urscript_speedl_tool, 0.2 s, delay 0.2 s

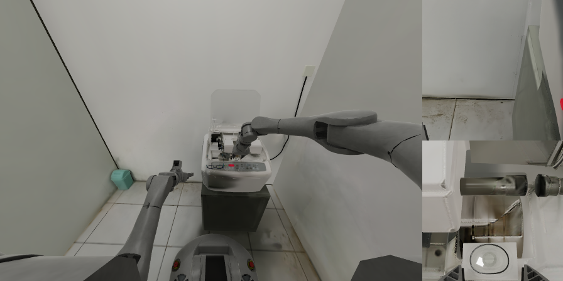R 197 552 702, 2 87 50, 100 -1 -3, 49. L -190 647 623, 2 66 75, 100 -2 -1, 119. Base. Camera 1452, 0 51 86, 100 -1 0

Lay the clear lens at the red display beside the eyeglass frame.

speedl(in_tool([0.058, -0.013, 0.030, 0.03, 0.04, 0.06]), a=5) # right
rq_move(148) # right
speedl(in_tool([0.000, 0.000, 0.000, 0.00, 0.00, 0.00]), a=5) # left
rq_move(3) # left
set_base([0.000, 0.000, 0.00])
